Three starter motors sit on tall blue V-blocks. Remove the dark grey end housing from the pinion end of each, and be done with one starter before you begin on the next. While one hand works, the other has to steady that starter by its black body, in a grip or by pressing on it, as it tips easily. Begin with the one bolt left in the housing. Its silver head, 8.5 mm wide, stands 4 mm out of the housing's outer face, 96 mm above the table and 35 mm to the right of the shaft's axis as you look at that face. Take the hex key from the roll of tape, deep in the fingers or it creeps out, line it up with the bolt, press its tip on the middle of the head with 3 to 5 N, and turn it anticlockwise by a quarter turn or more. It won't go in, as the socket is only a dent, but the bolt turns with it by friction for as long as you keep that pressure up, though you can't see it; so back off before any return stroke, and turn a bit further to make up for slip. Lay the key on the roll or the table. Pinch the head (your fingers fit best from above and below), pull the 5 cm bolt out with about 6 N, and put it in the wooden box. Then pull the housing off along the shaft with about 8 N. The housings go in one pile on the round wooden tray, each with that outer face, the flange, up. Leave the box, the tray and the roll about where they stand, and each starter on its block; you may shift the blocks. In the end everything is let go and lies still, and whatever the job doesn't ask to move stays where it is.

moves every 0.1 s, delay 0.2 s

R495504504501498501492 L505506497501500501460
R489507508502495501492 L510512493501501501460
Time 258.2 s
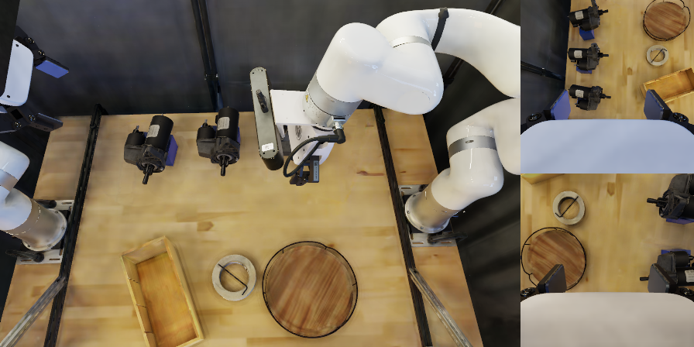C564 R515658334476597496512499401088e636605335 L422619342549586515493486599084e302620345

R481516517503491501494 L519525486502502503460
R472520523503488503500 L526534481503503504460
R466527530504486503500 L532543477505504505468
R461531534506484503500 L535547475505504505481
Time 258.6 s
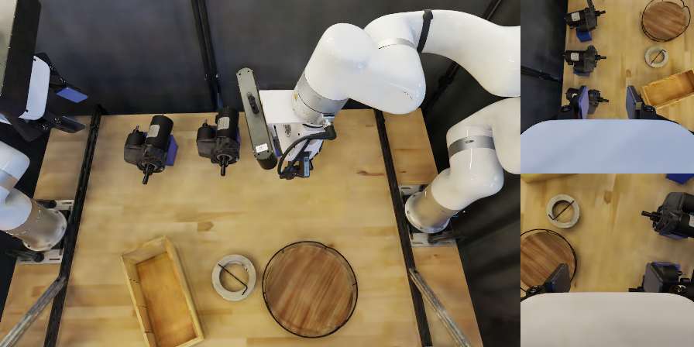C564 R507663340473596497525504403082e631604336 L430627337548586516496484599035e305618344

R459534535506484502500 L535550474505504506494
R458533535506483503500 L535549475505504506500
R458533536506483503500 L535550476505504506500
R458533536505484503500 L534551477504504507500
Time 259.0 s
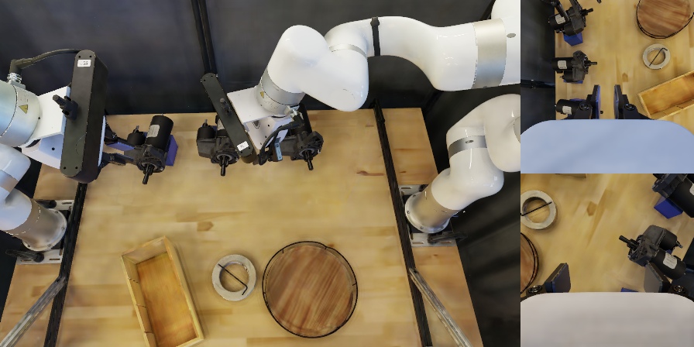C564 R489675354467594498550516415082e615603339 L445645327545587519502478597017e316611342

R457533536505484504500 L532554479503506508500
R458533537506484504500 L532555482503507508500
R458533536506483503500 L530557485502507509500
R457532535506483504500 L529557486501508510500
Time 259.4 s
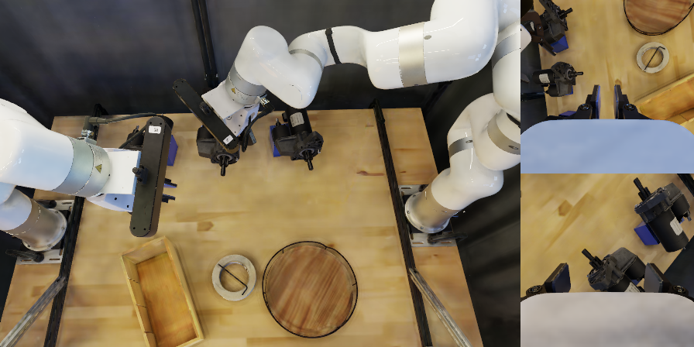C564 R471687369461592497570527434082e596607344 L460665317539590519513474596017e333604336

R455531535506483504500 L527558491500508511500
R455532533506482504500 L526560493499509511500
R454531533505483505500 L524561497498510512500
R455532532505483504500 L522563499498511513500
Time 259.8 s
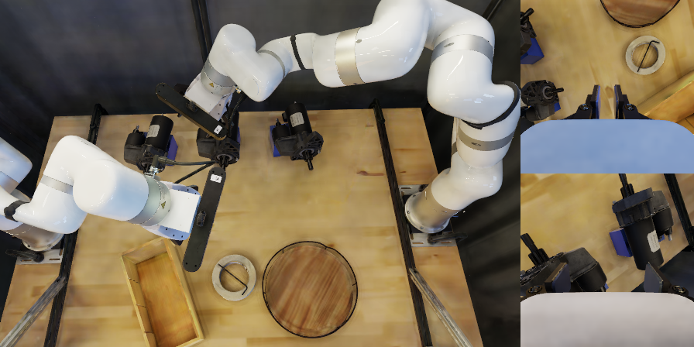C564 R452700385456590494583538459082e577617352 L472688311528595513530478593017e354602327

R460527528505485504500 L522562502498511513500
R464523524504487504500 L520563502497511513500
R474515516503491503500 L518555501497510511500
R482510511502494502500 L516549499498509510500
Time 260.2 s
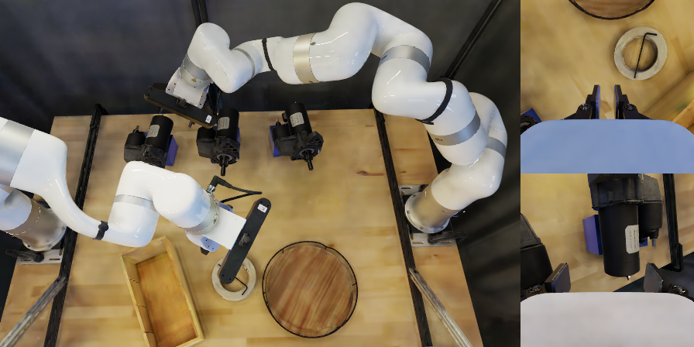C564 R436711398453588490588545483082e563633361 L482713311512599504550491586017e375607319

R491504504500497501500 L512534497499507507500
R496501502 L508524498499505505500
L505510498499502502500
L502503499
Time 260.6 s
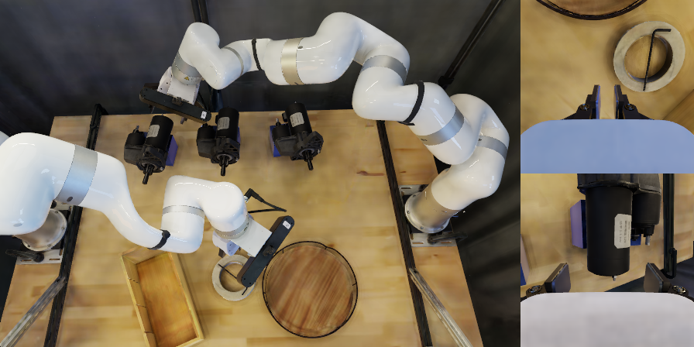C564 R432714401452587489587547488082e558641365 L487729311501600500559499580017e390615315

L500500499
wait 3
R496506499 L498503491
R492513499 L496505482
R489522497 L493509470500501501500
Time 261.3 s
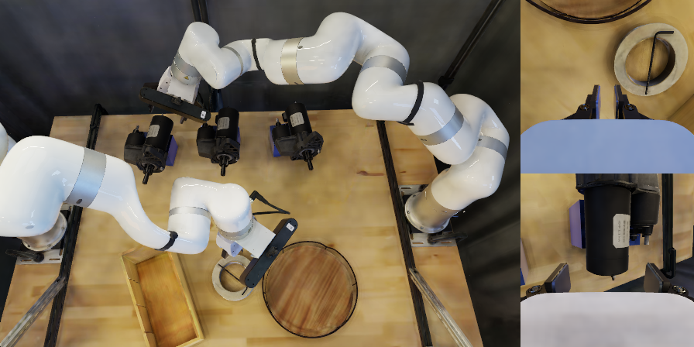C564 R431714401452587489587547488082e557643365 L487729310501600500559499581017e392616314

R486527497 L491513463
R487524497 L492517466
R490519498 L493519473
R495508500 L495523486
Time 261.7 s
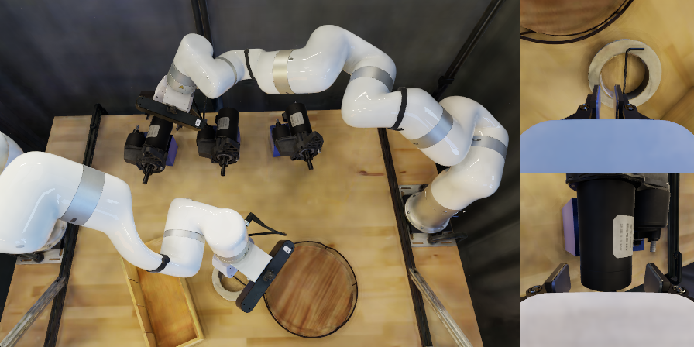C564 R426724399452587489588547488082e554650366 L484734296501600500560500580017e392617311

R498502500 L497526493
L497525499
L498522501
R500500500501499500460 L499512501500500501483
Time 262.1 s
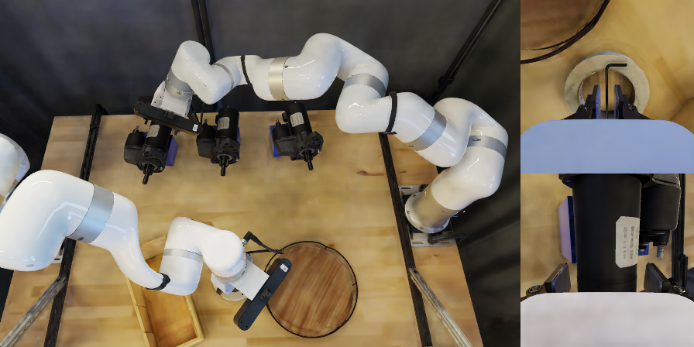C564 R424726399452587489587547488082e552654366 L483743291501600500560500580017e395620308

R500500500501499500460 L499505501500500501483
R500500500500500500460 L501500500500501500492
R500499500500500500460
R500499500500500500460
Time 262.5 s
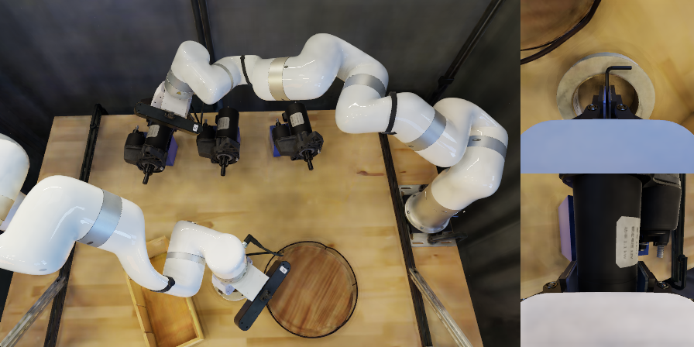C564 R425726399452587489588547489063e552654366 L483746292500600500560500580003e397622308

R500500500500500500460
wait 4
L500491500
L500483500
L496471506499504499498
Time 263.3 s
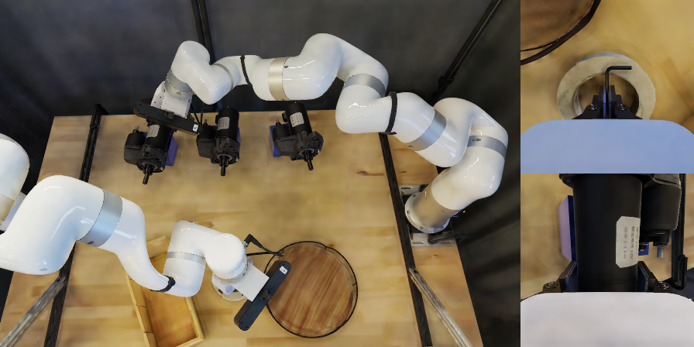C564 R425726399452587489588547489063e552654366 L483746292499600500560500580003e396621309

L489465512499509498498
L480461522498516496498
L471461528498523496498
L467460532498523496498
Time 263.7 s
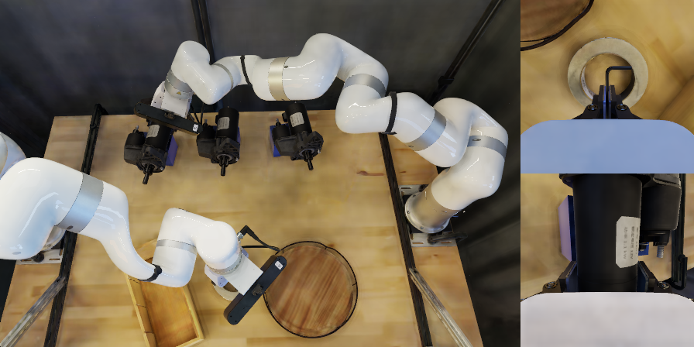C564 R425726399452587489588547489063e552654366 L478733297502600499573500569003e386614314

L466459530497524496498
L466464529498524496498
L467471527498523496498
L466482524499522497498
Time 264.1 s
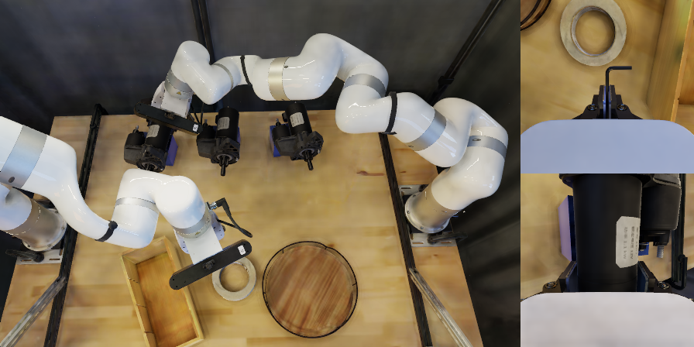C564 R425726399452587489588547489063e552654366 L464717310506600495593496535003e367604323

L467489523500520497498
L465500518501521498498
L465507516501520498498
L462519513502521499498
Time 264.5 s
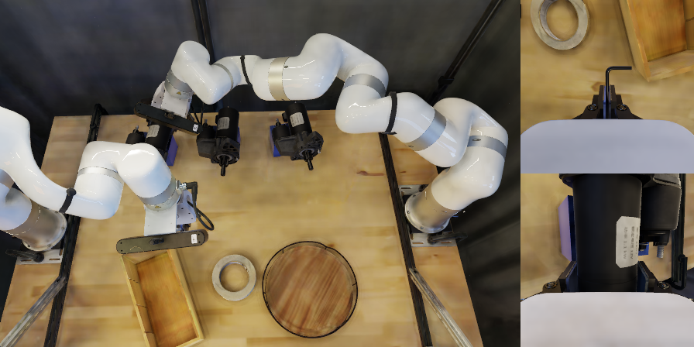C564 R425726399452587489588547489063e552654366 L448713320508599493600492496003e349601328

L461527511503522499498
L462529508503519500498
L466526507503517500498
L475518505502512500498
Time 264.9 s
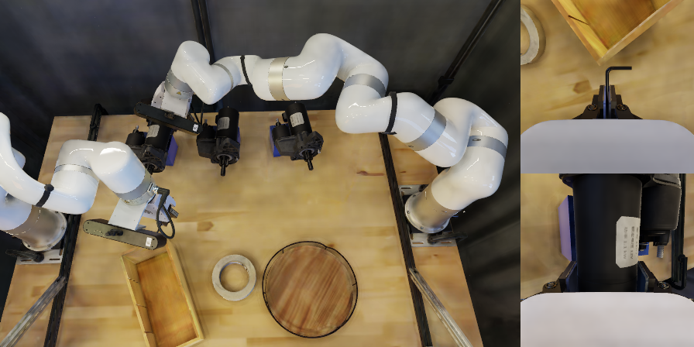C564 R425726399452587489588547489063e552654366 L435722325508600495594491468003e341601331

L482513503501507500498
L492506501500504500498
L496502500
hold
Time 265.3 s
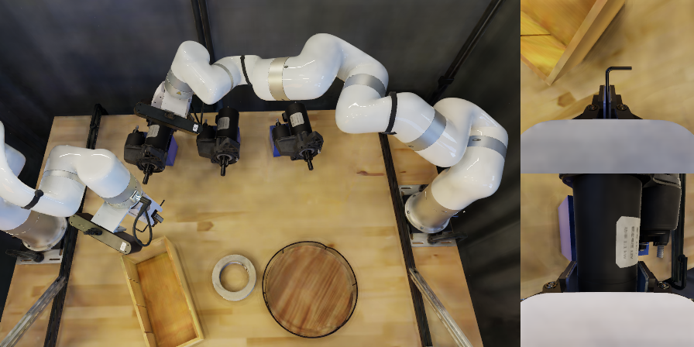C564 R425726399452587489588547489063e552654366 L427728326507600496589492455003e338602332

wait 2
L500500502501499504509
L499500504503497508500
L500499509505495515500
L500499513507494522500
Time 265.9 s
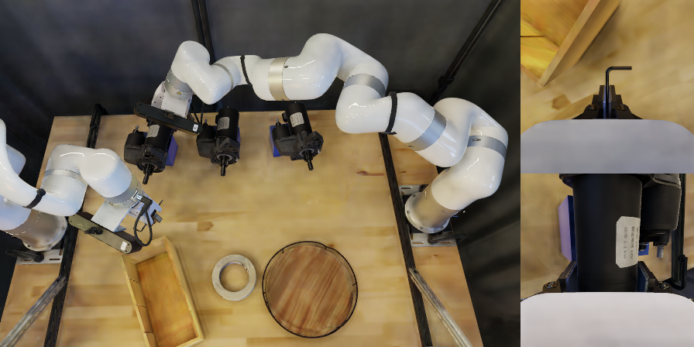C564 R425726399452587489588547489063e552654366 L426728327501600498590498457003e343602331

L503499516509493525500
L502500517509492528500
L503501517509491529500
L504501517510491528500
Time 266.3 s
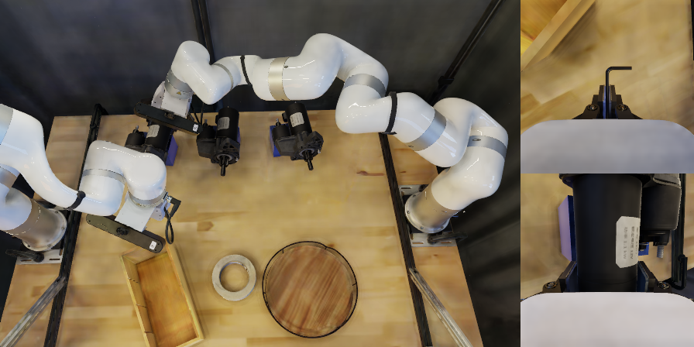C564 R425726399452587489588547489063e552654366 L424726334457590507585544471003e367605325

L503502518510492528500
L503502518509492528500
L504503517508493524500
L504504516507495519500
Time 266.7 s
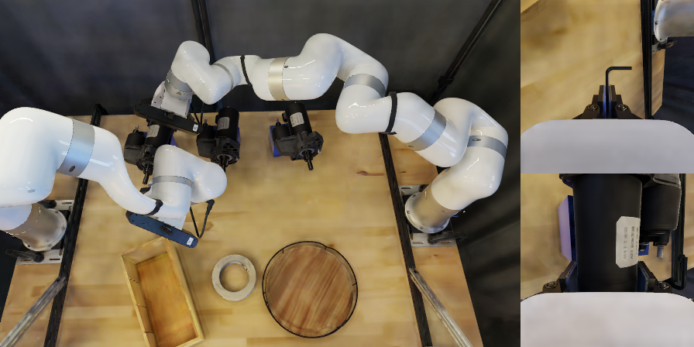C564 R425726399452587489588547489063e552654366 L423725340422562510561578489003e392616322

L504504515504497510500
L504504515502499504500
L502501511
L501501506
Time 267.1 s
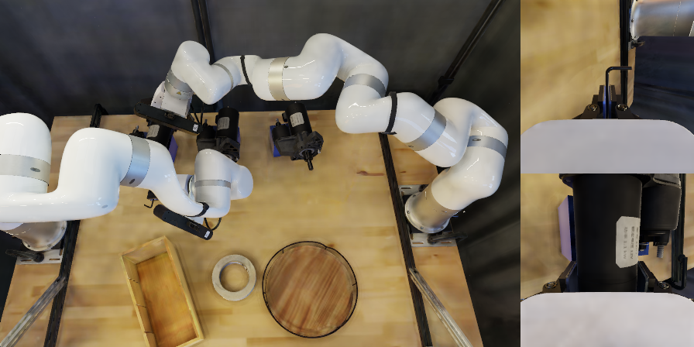C564 R425726399452587489588547489063e552654366 L425726346414550510550587495003e404626321

L500500504
L500500505
L500500504
L500501503
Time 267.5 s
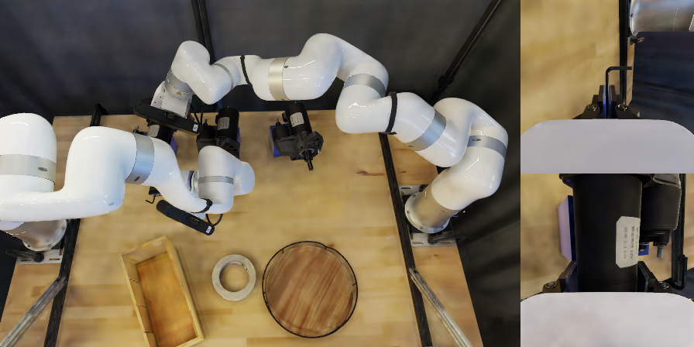C564 R425726399452587489588547489063e552654366 L425726348414550510549587495003e405627322

L500501503
L500500502
L500500502
L500500502
L500500502
L500500502
L500500502
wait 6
L499500502500500497490
L498499502499500494497
L498498501499499492498
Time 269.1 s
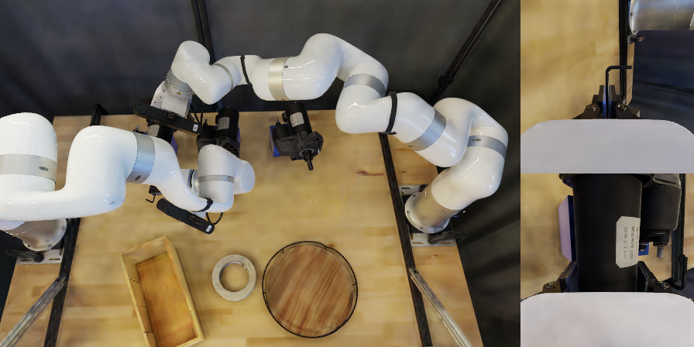C564 R425726399452587489588547489063e552654366 L425727349415551510551586494003e404626322

L498499501499499490498
L498499501499499489498
L498498501499499489498
L498499501499500489498
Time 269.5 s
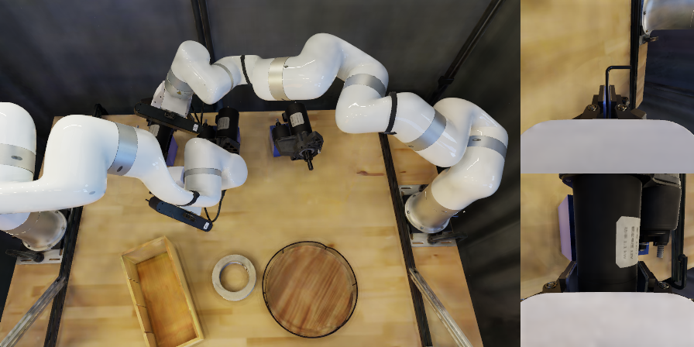C564 R425726399452587489588547488063e552654366 L425727349423564509563577493003e397619323

L499499501498500489498
L498499501498499489498
L498500501499499489498
L498500501499499489498
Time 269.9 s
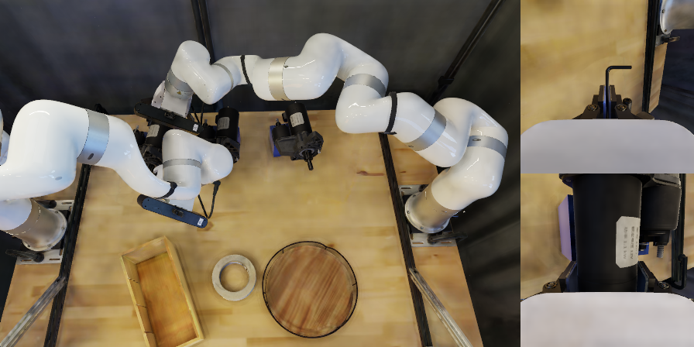C564 R425726399452587489588547488063e552654366 L425728349435576507575565491003e387612325

L498500501499499489498
L498500501498500489498
L498499501498500489498
L498499501499499489498
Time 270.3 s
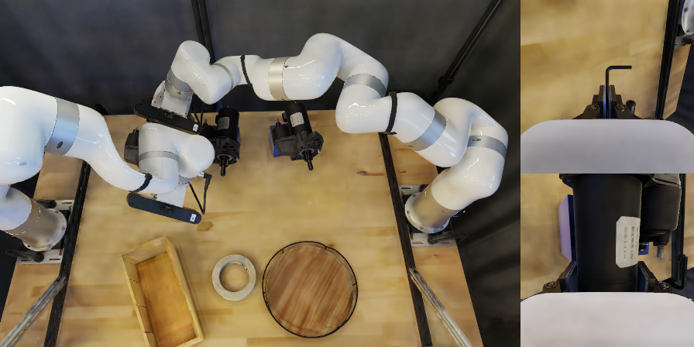C564 R425726399452587489588547488063e552654366 L426728348451587506587549490003e375606326

L498500501499499489498
L498500501498499489498
L498500501498499489498
L498500501499499489498
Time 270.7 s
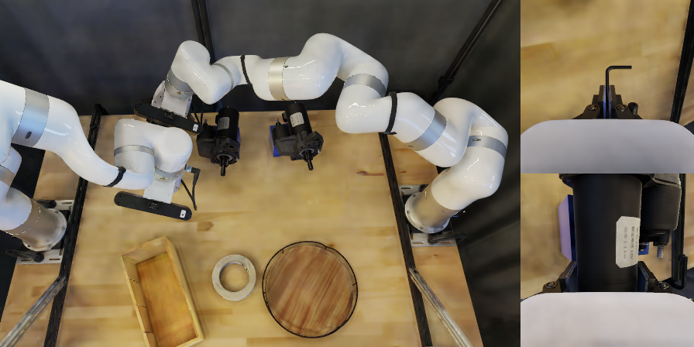C564 R425726399452587489588547488063e552654366 L426728348465594504593535489003e366603328

L498501501499499489498
L498501501498499489498
L498500501498500490498
L498500501498499489498
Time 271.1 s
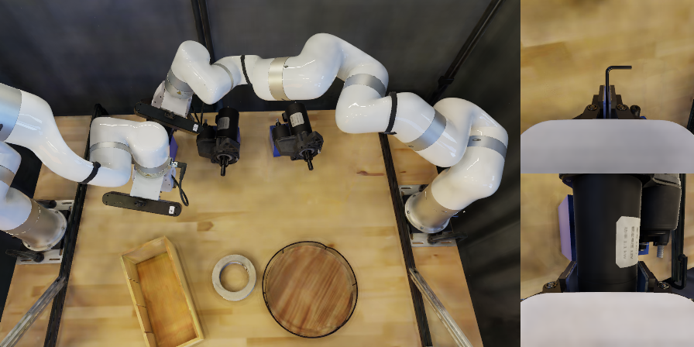C564 R425726399452587489588547488063e552654366 L427729348482598502598518489003e355602330

L499501501498499489498
L499501501499499489498
L499500501499499489498
L499499501498499492498
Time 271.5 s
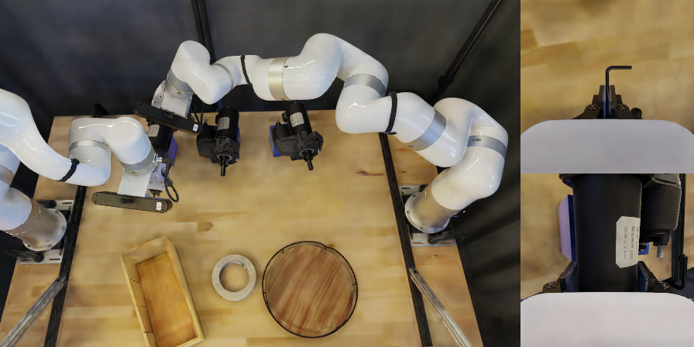C564 R425726399452587489588547489063e552654366 L428729348501600500599499488003e346601331

L501499501499499494498
L501500501500499497498
L501499501
L501499498
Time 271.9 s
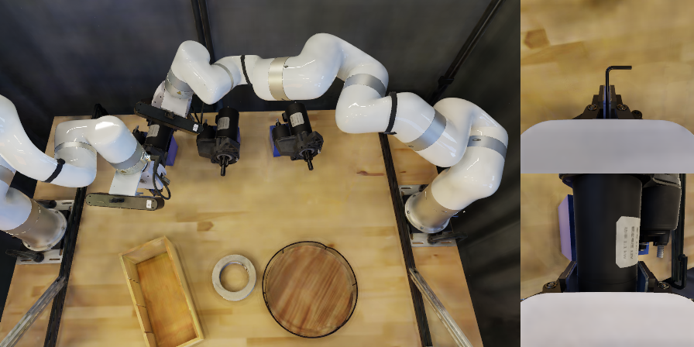C564 R425726399452587489588547489063e552654366 L428729348508600499599492489003e341601331

L500499495
L499500496500500506498
L498500498501501513498
L500499500503501520498
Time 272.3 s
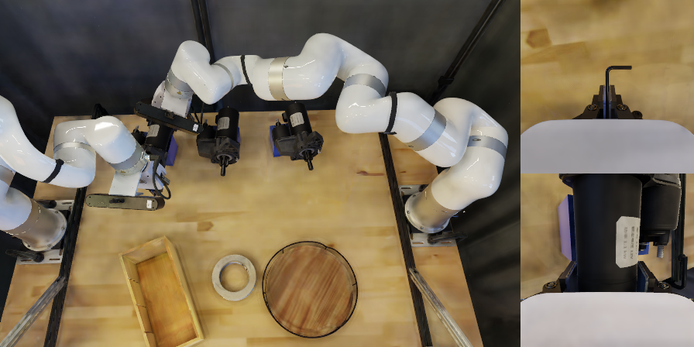C564 R425726399452587489588547489063e552654366 L427729347504600499599496490003e345601331

L500499500504500527498
L503499501504501529498
L504499501504501528498
L503500501504501528498
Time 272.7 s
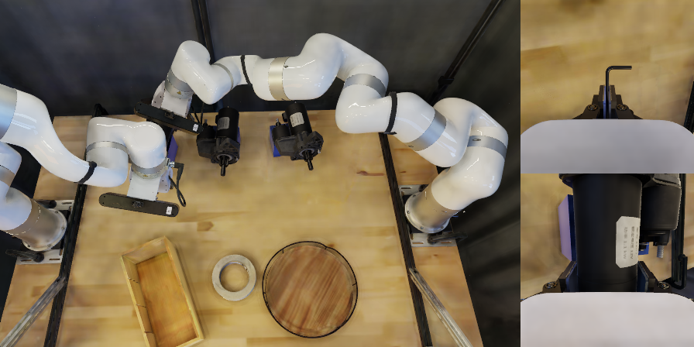C564 R425726399452587489588547489063e552654366 L425728347466594503594534490003e363604328

L503500501504501528498
L503500501504501529498
L503501500504501529498
L504503500503500522498
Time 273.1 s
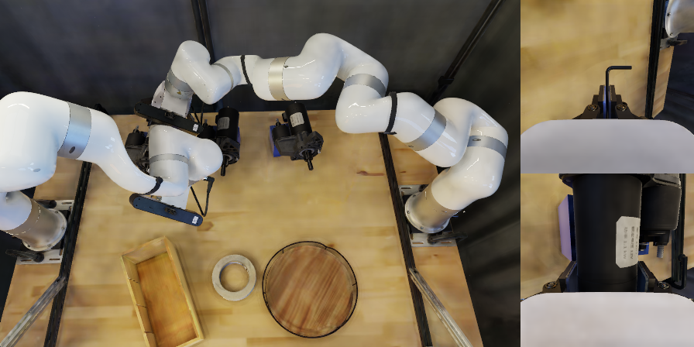C564 R425726399452587489588547489063e552654366 L424726347429570507570571493003e389614324

L504504500502500516498
L503502502501501508498
L502503503
L501500503
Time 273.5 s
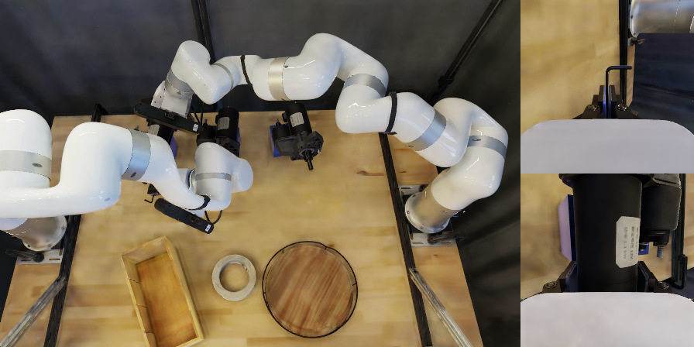C564 R425726399452587489588547489063e552654366 L425727348414550509549587495003e404626323

L500500503
L499500502500500497498
L499499502500500495498
L498498501499499492498
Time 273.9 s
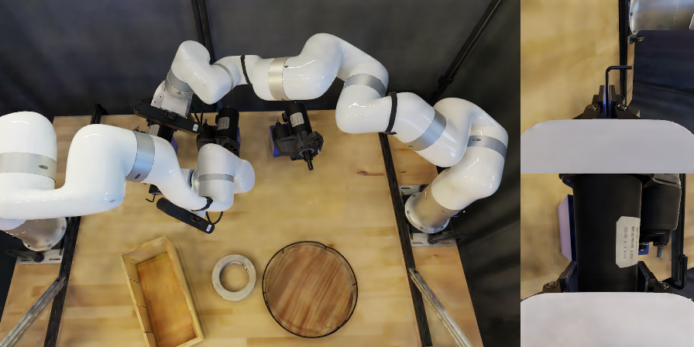C564 R425726399452587489588547489063e552654366 L425727349415551510551586494003e403625323

L498499501499499489498
L498499501499499489498
L498499501499500489498
L498499501499500489498
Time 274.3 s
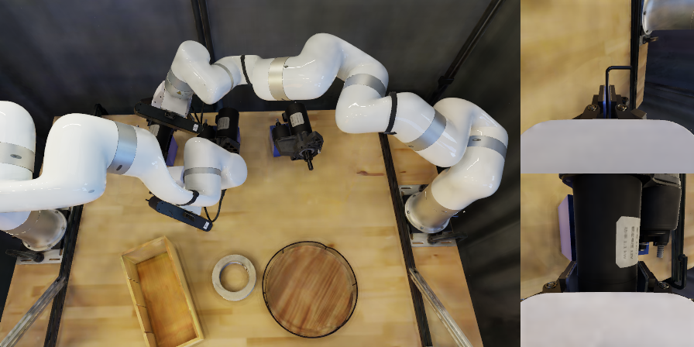C564 R425726399452587489588547489063e552654366 L425727349425565509565576493003e395618324

L498499501499499489498
L499500501499499489498
L498500501498499489498
L498499501498499489498
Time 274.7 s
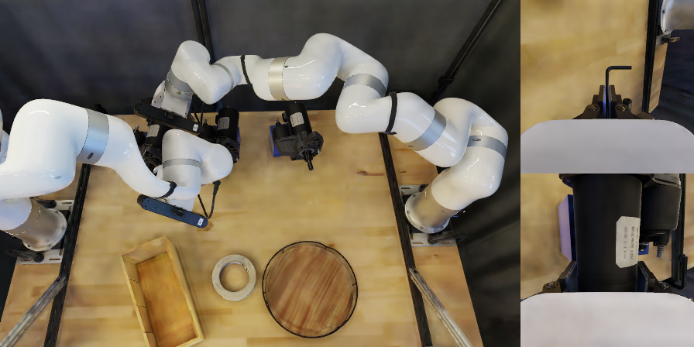C564 R425726399452587489588547489063e552654366 L425728349435576508575565492003e387612325

L498499501499500489498
L498500501499500489498
L498500501498499489498
L498500501498499489498
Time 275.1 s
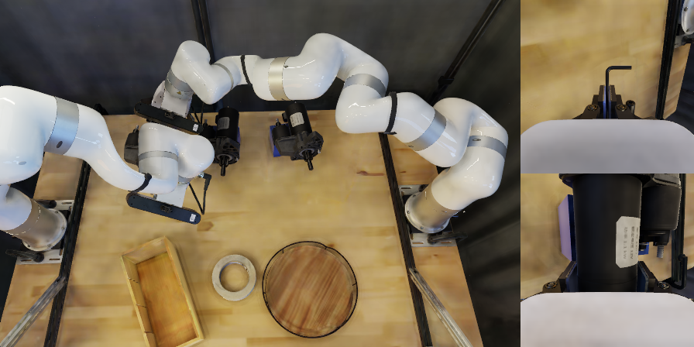C564 R425726399452587489588547489063e552654366 L426728348450586506586551490003e377607326

L498500501499499489498
L498500501499499489498
L498500501498499489498
L498500501498500489498
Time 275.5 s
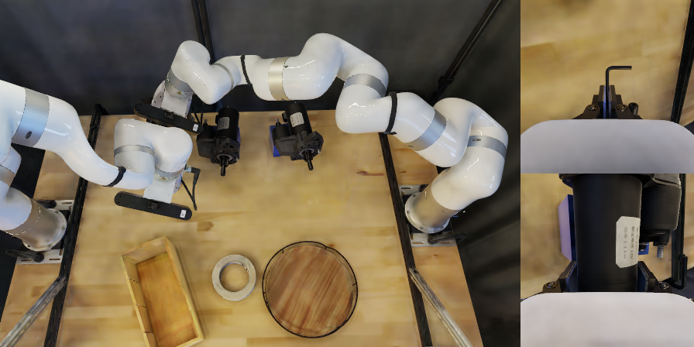C564 R425726399452587489588547489063e552654366 L427728348465594504593535490003e366603328

L498500501499499489498
L498500501499499490498
L498500501498499490498
L498501501498499489498
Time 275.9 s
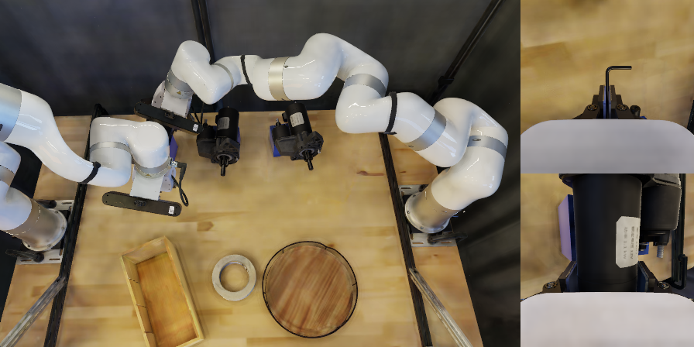C564 R425726399452587489588547489063e552654366 L427729348481598502598519489003e355602329

L498501501498499489498
L499500501498499489498
L500500501499499489498
L500500501499499491498
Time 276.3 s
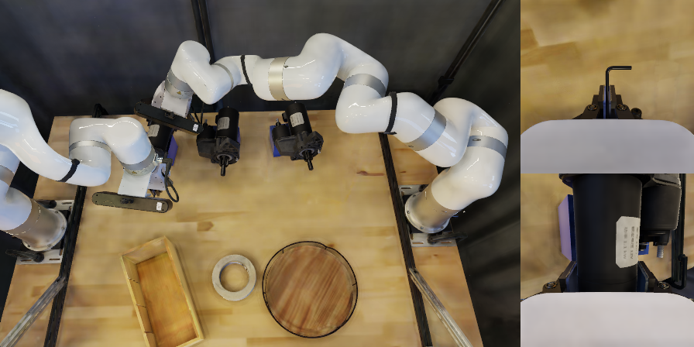C564 R425726399452587489588547489063e552654366 L428729348499600500599501489003e347601331

L500500501499499494498
L500499501499499497498
L500499501
hold
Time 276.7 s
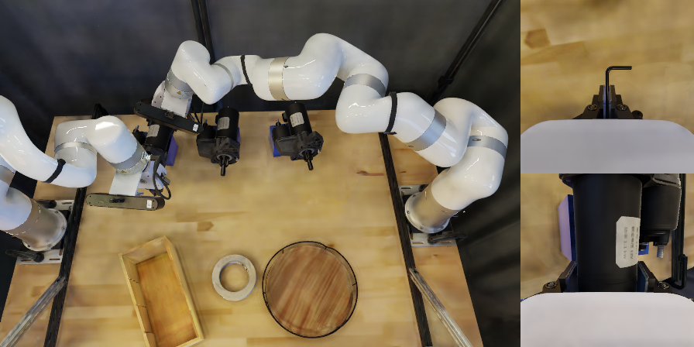C564 R425726399452587489588547489063e552654366 L428729348508600499599492489003e341601331

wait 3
L501500493
L502500485
L517500477500497501498
L532501474500493502498
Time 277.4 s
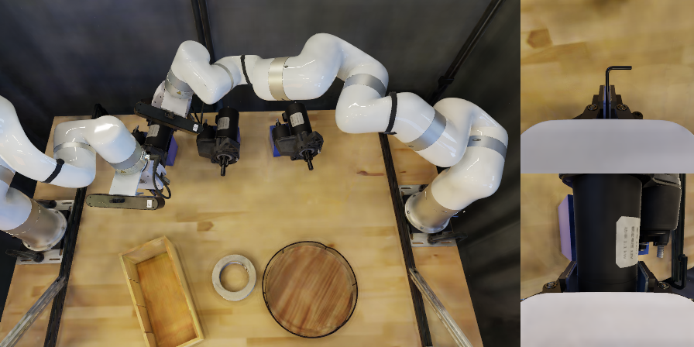C564 R425726399452587489588547489063e552654366 L428728346509600499599491491003e344601331

L545502470501492502498
L552503467500490503498
L556504465500490503498
L557504466501491502498
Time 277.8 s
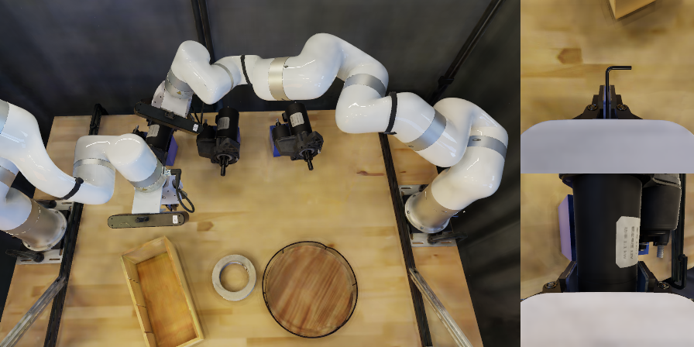C564 R425726399452587489588547489063e552654366 L446729333506600499600494506003e358602328

L557503466500491502498
L557503466500491502498
L553503470500492502498
L549503472500492502498
